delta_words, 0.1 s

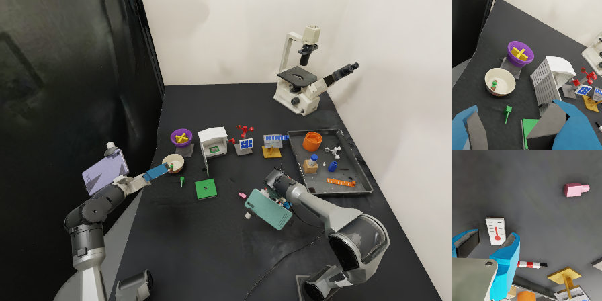R 231 827 437, 27 93 27, -69 -1 72, 58. L -262 589 444, 16 47 87, 88 -46 8, 126. Camera 858, -1 75 66, 100 1 0

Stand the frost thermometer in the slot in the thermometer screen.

R right 3 down 14 away 1 tipright 1 close 1 L right 0 open 1
